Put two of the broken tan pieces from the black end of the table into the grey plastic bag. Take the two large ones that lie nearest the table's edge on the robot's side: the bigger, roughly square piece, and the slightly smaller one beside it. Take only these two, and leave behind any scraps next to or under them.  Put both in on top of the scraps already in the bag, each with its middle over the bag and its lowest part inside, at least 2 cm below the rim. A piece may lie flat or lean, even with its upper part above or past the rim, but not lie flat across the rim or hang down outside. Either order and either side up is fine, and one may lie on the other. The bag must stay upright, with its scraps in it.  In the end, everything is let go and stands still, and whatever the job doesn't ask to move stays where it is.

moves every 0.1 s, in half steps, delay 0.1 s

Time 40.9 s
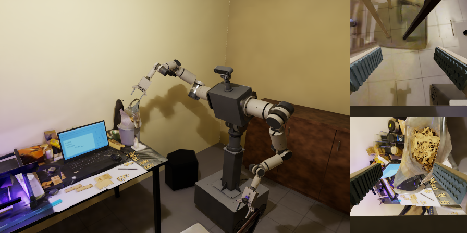C520 R415630707442581492581558510075e500569763 L606793552458585469442502582075e693706608 E500534

hold
hold
hold
hold
hold
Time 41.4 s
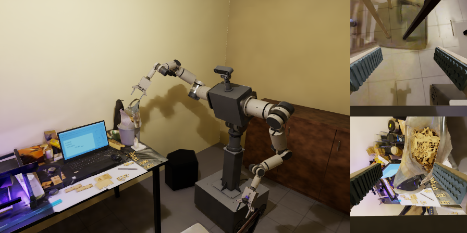C520 R415630707442581492581558510075e500569763 L606793552458585469442502582075e693706608 E500534

hold
hold
hold
hold
hold
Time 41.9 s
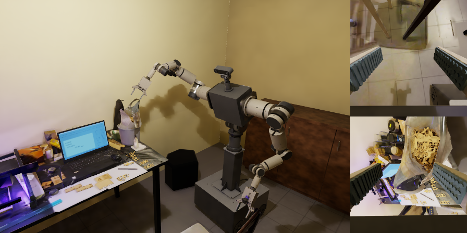C520 R415630707442581492581558509075e500569763 L606793552458585469442502582075e693706608 E500534

done
